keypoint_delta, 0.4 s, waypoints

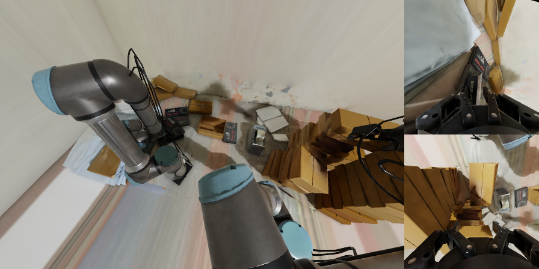R 584 346 220, 25 88 40, -85 0 53, 87. L -306 675 626, 52 58 63, 47 -81 35, 44. Camera 760, 0 80 60, 100 0 0

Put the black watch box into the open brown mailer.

L504490502479535484521464516
